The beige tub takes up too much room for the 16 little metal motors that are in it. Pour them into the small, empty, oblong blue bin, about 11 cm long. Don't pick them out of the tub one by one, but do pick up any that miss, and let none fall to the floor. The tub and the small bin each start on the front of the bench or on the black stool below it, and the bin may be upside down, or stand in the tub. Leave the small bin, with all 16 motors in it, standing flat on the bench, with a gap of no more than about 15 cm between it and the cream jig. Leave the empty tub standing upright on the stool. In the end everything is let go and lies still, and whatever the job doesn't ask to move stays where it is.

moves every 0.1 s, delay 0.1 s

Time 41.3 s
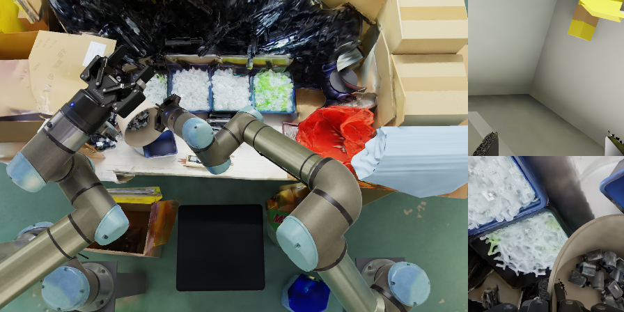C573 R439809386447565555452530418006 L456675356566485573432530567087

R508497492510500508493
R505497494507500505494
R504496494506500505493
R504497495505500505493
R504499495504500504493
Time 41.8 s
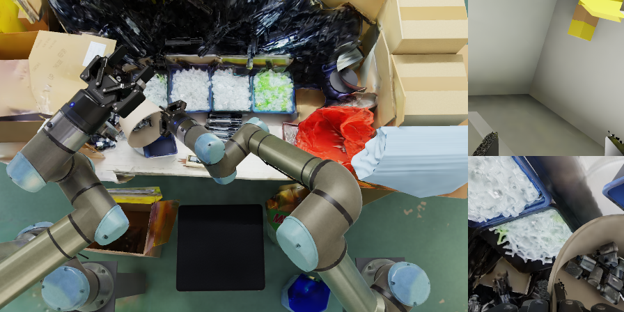C573 R442808383441552562448535422006 L456675356566485573432530567087

R503501496503499503494
R503501496504499503493
R503500496505500504494
R504500496504500504493
R503500495504500504493
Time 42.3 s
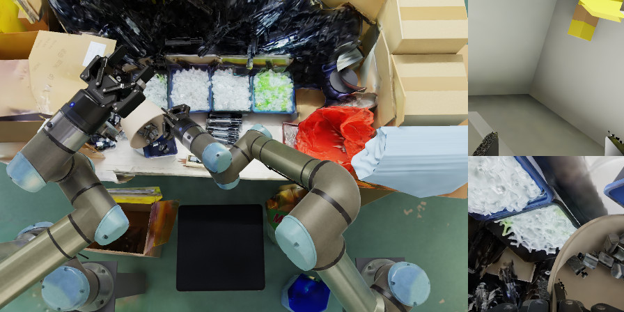C573 R444807382439544565446537424006 L456675356566485573432530567087

R504501495504500504493
R502501498503500502493
R502502497502500502493
R502501497502500502494
R502501497502500502494
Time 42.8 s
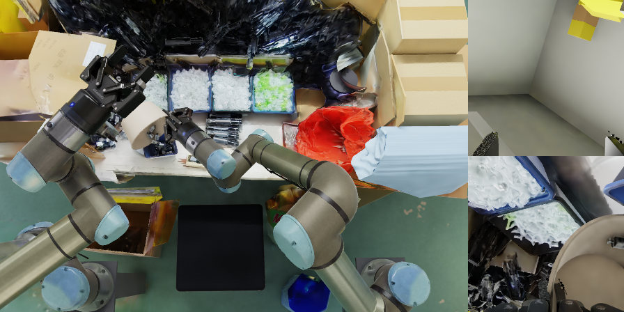C573 R445807380437538567444538426006 L456675356566485573432530567087

R502501497502500502493
R502501497503500502494
R502502496503500502493
R501502497
R501502498501500501494
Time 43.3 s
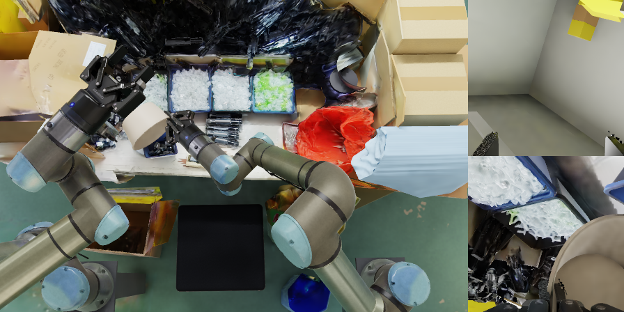C573 R446807379436533569443540428006 L456675356566485573432530567087

R501501498502500502494
R502501498
R502502497502500502494
R501502498
R501501498
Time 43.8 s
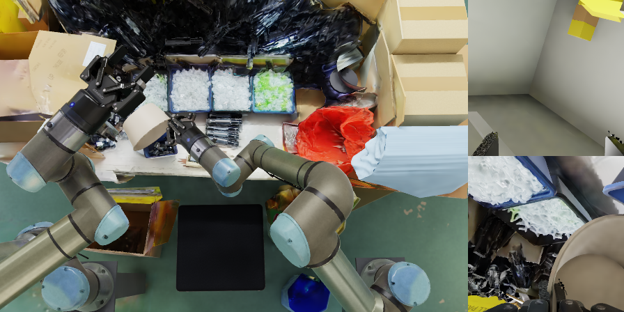C573 R447806378435529570442540429006 L456675356566485573432530567087

R501502498501499501493
R502501497502499502494
R501501498503500502494
R501502499
R501502498501500501494
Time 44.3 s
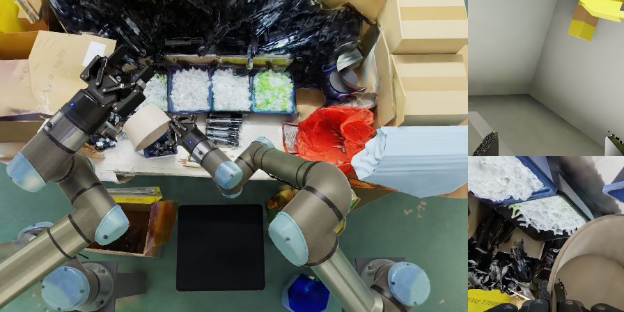C573 R447807377434526571441541430006 L456675356566485573432530567087

R501500498501499501494
R501501498
hold
hold
hold
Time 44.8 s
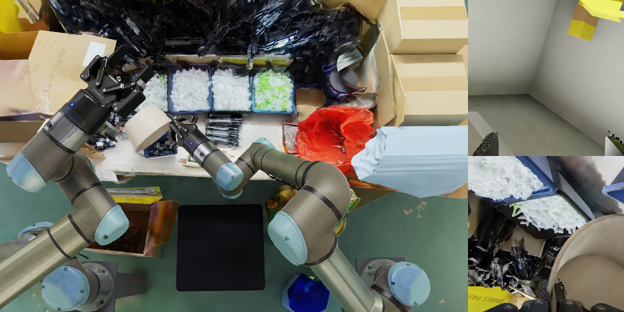C573 R448807377433525570441541430006 L456675356566485573432530567087

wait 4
R502490497499501500494
R504481494498501499494
R512464483492502495494
R518456474488502492494
R523450467484503490494
R523452467484503490494
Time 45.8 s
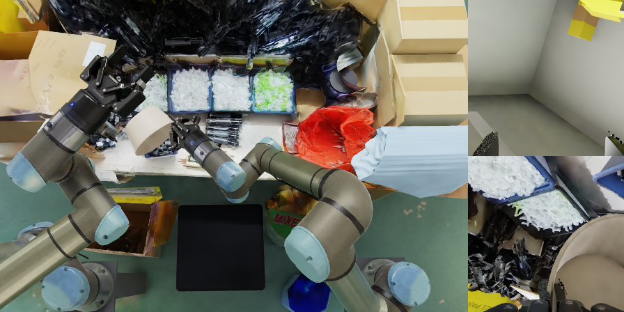C573 R453793369438540567443536426006 L456675356566485573432530567087

R524452466483503489494
R525452466484503489494
R525453465484503489494
R524452465484503490494
R524451465483503490494
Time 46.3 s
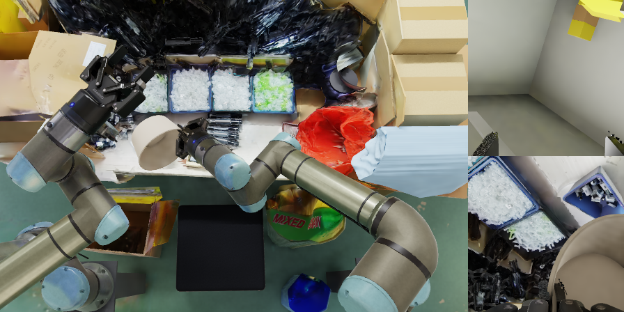C573 R464773353451567555444524421006 L456675356566485573432530567087

R524451466483502490494
R519459472487502492494
R515468478490502494494
R507483488495501497494
R503491495
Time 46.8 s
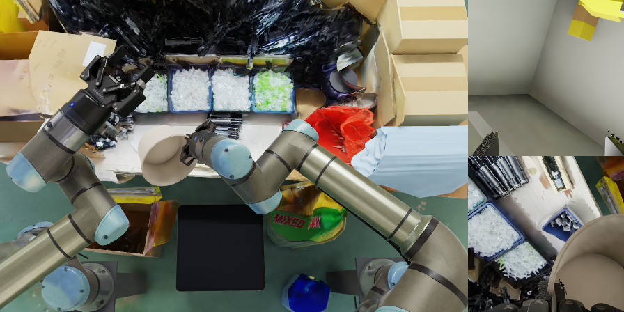C573 R472758341461583541444514418006 L456675356566485573432530567087

R500497499
R500497500
R500497500
R500497500
R500498500
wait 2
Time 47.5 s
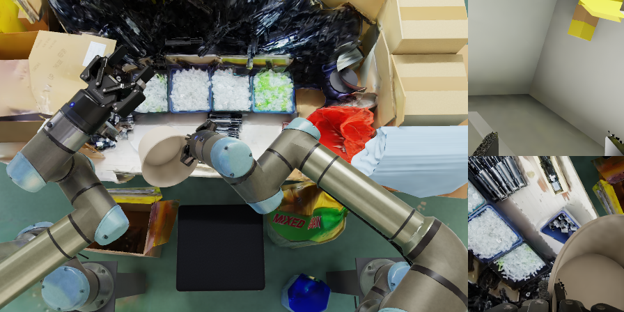C573 R472757341461583541444514418006 L456675356566485573432530567087

R499520498497500498494
R499576492487500491494
R504651479474501483494
R505621482479501486494
R520644466474503482494
R540670443467505477494
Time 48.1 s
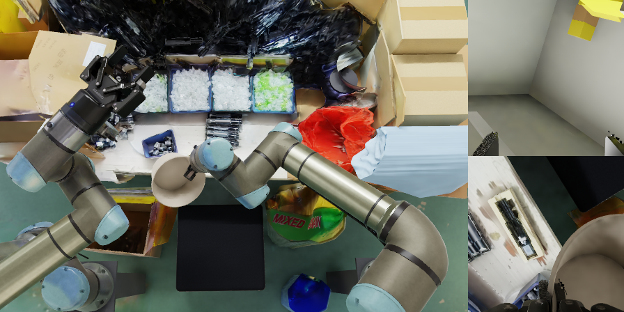C573 R473801334476596517445501417006 L456675356566485573432530567087

R537648449471504480494
R548627439472505481494
R560619428470507479494
R554602436474507481494
R544566448481506486494
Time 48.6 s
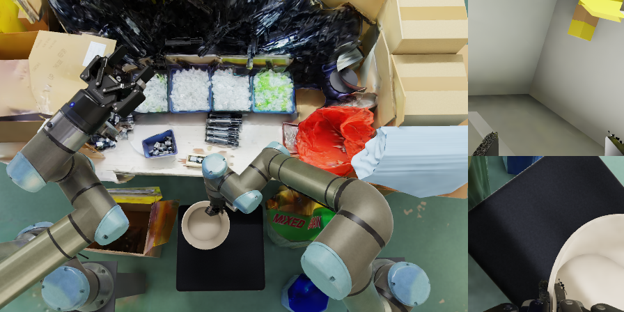C573 R496867302508594466433479428006 L456675356566485573432530567087

R531541463488504490494
R526534470490503492494
R507508492498501498494
R502502498
R501501499
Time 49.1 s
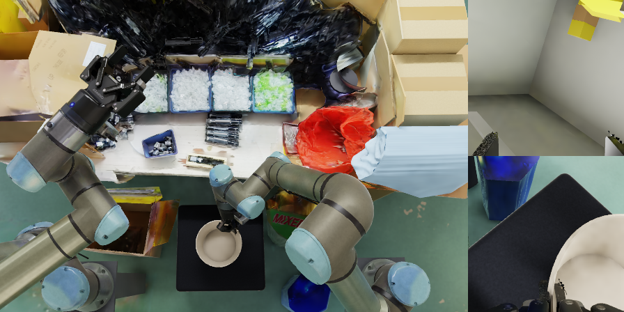C573 R504878293514589456429477433006 L456675356566485573432530567087

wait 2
R501506500
R501511500
R501516500
R501516499
R501516499
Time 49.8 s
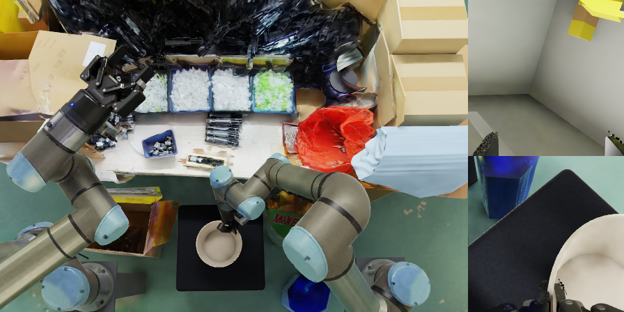C573 R504882293514589456429478433006 L456675356566485573432530567087

R500516500
R500510500
R500505500
R500501500500500500529
R500501500500500500529
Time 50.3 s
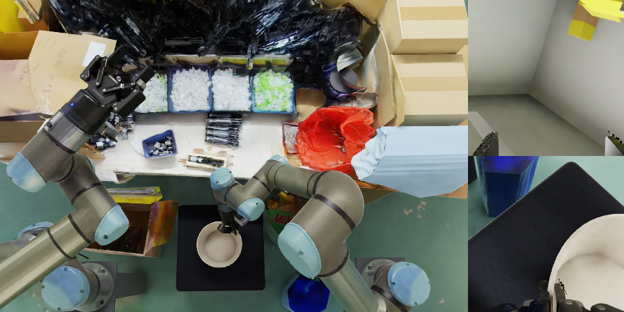C573 R504885293514589456429478433006 L456675356566485573432530567087

R500500500500500500528
R501500500500500500517
R499491505
R497481510
R492462520500500500512
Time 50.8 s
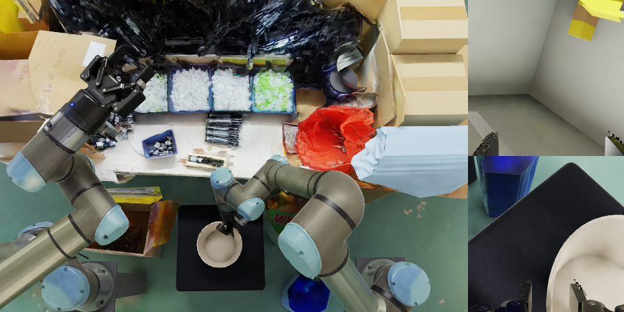C573 R503883294514588455429477433035 L456675356566485573432530567087

R491452526500500500512
R489444530500499500538
R490445529500499500528
R492454523500500500539
R494465518500500500526
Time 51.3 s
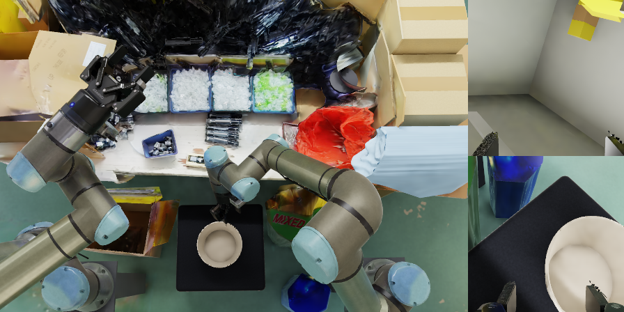C573 R499860306514588455429477433074 L456675356566485573432530567087

R497482509500500500514
R498491504
R501499500
hold
hold
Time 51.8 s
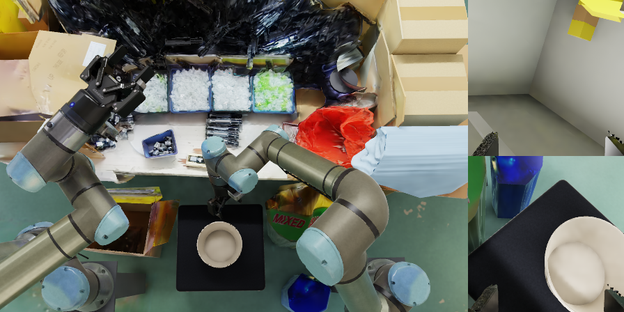C573 R499856308514588455429477433087 L456675356566485573432530567087

hold
hold
hold
hold
hold
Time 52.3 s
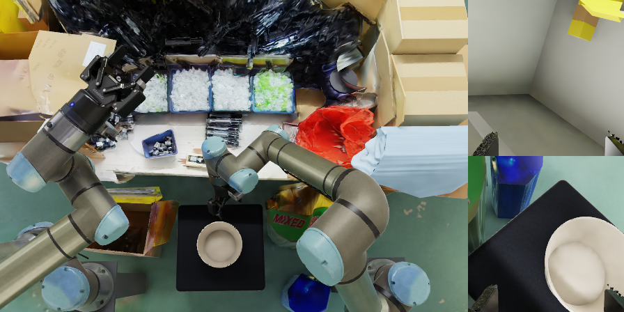C573 R499856308514588455429477433087 L456675356566485573432530567087

hold
hold
hold
hold
hold
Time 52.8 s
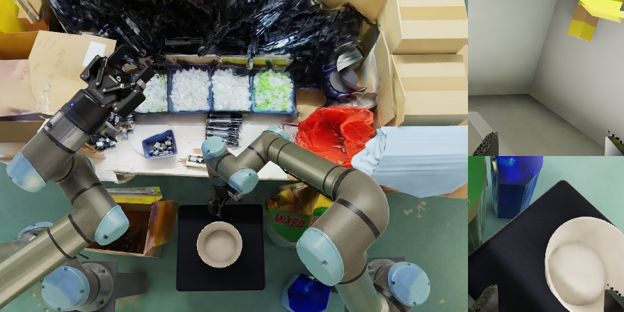C573 R499856308514588455429477433087 L456675356566485573432530567087

done
